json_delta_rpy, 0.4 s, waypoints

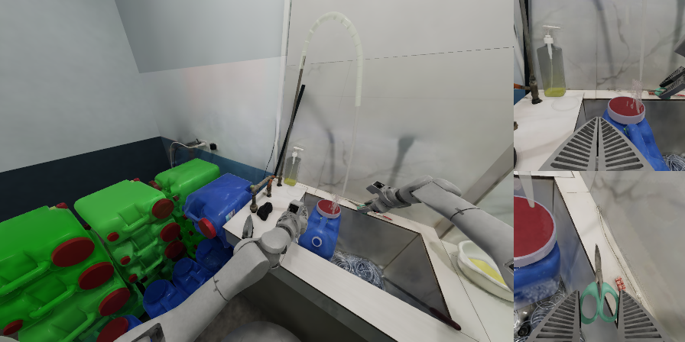R 643 -568 62, 58 -1 -82, 47 -81 34, 56. L 548 -194 143, 78 -54 -31, -57 -82 0, 0. Base. Camera 48 24 637, 87 0 -50, 0 -100 0

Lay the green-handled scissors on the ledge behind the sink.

{"right": {"position": {"x": 65.9, "y": 12.2, "z": -22.5}, "rotation": {"roll": -0.7, "pitch": -1.7, "yaw": 2.5}, "grip": 0.33}, "left": {"position": {"x": 0.2, "y": 0.0, "z": -0.2}, "rotation": {"roll": 0.0, "pitch": 0.2, "yaw": 0.1}}, "base": {"forward": 0.0, "left": 0.0, "turn_left": 0.1}}
